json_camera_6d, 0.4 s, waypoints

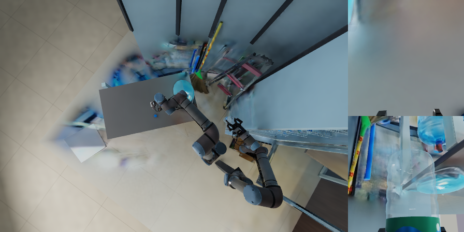R 504 28 1263, -52 -73 44, -83 56 -6, 53. L -112 -109 1370, 0 11 99, -30 95 -10, 50. Camera 1488, 0 -10 -99
{"right": {"position": [0.504, 0.028, 1.263], "rotation": [0.199, 0.393, 0.898, -0.828, 0.558, -0.061], "gripper": 0.053}, "left": {"position": [-0.112, -0.109, 1.370], "rotation": [0.954, 0.298, -0.035, -0.300, 0.949, -0.100], "gripper": 0.050}}

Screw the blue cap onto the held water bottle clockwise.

{"right": {"position": [0.504, 0.028, 1.263], "rotation": [0.199, 0.393, 0.898, -0.828, 0.558, -0.061], "gripper": 0.014}, "left": {"position": [-0.218, -0.017, 1.426], "rotation": [0.994, 0.107, -0.015, -0.108, 0.989, -0.105], "gripper": 0.051}}
